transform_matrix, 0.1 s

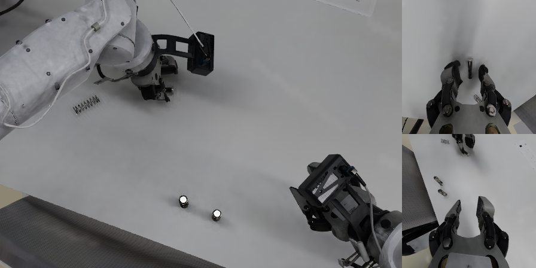R 416 -132 151, 35 74 -58, 91 -42 0, 37. L 534 157 32, 8 -24 -97, -95 -32 1, 40. Camera 237 -25 926, 25 9 -96, 34 -94 0
right matrix: 0.247 0.905 0.346 0.416 0.523 -0.425 0.739 -0.132 0.816 -0.002 -0.578 0.151; gripper: 0.037
left matrix: 0.314 -0.946 0.078 0.534 -0.914 -0.323 -0.244 0.157 0.256 0.005 -0.967 0.032; gripper: 0.040

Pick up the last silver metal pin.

right matrix: 0.245 0.906 0.345 0.416 0.522 -0.423 0.740 -0.132 0.817 -0.001 -0.577 0.151; gripper: 0.038
left matrix: 0.314 -0.946 0.075 0.533 -0.914 -0.323 -0.244 0.155 0.255 0.008 -0.967 0.024; gripper: 0.041
